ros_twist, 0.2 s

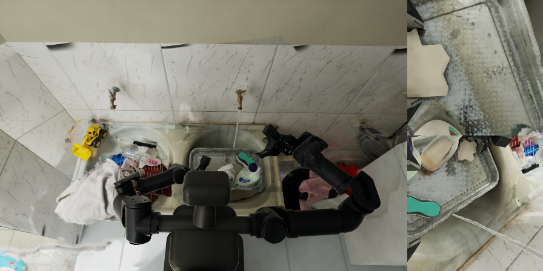R 414 -274 202, 31 53 -79, 87 -50 0, 79. L 344 13 -43, 41 -19 -89, -44 -90 -1, 85. Camera -147 -4 1326, 49 1 -87, 2 -100 0

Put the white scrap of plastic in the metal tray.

right_twist: {linear: {x: 0.000, y: 0.000, z: 0.000}, angular: {x: 0.00, y: 0.00, z: 0.00}}
right_gripper: {position: 0.080}
left_twist: {linear: {x: -0.001, y: 0.002, z: -0.010}, angular: {x: 0.00, y: 0.00, z: 0.00}}
left_gripper: {position: 0.075}
